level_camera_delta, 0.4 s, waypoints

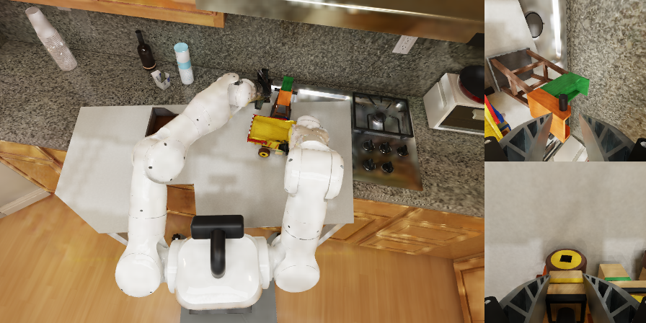R 244 995 585, 7 96 27, -98 1 21, 31. L 136 807 769, 51 59 63, 14 -78 61, 27. Camera 1085, 2 88 48, 100 -2 0

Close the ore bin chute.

R495500501500500500469 L446506479495498498501
